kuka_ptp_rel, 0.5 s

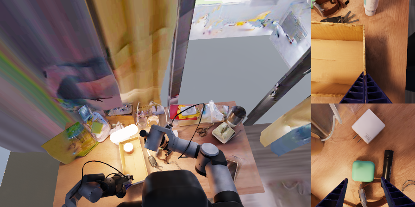R joints -70 -17 63 -70 -44 89 17, 424 -43 64, 24 -21 -95, -66 -75 0, 63. L joints 9 62 -23 -125 73 47 143, 209 156 66, 14 -63 -76, -98 -22 0, 3. Camera 52 11 1235, 49 -2 -87, -8 -100 -2

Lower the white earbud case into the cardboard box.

R: PTP_REL {A1 -0.50, A2 -0.29, A3 0.41, A4 1.54, A5 -1.46, A6 -1.00, A7 0.97}
R: GRIP(62.9)
L: GRIP(0.0)
